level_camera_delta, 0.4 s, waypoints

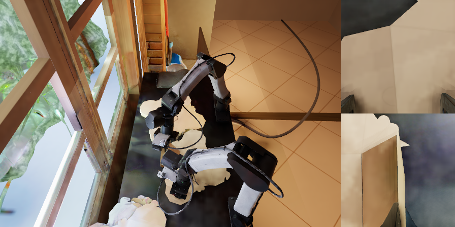R -25 855 584, -6 93 -37, -95 6 31, 1. L 40 921 428, -10 99 6, 35 -2 94, 76. Camera 936, 0 72 69, 100 0 0

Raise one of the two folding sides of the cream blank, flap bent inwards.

R506503501505500512499 L522518488495499490499
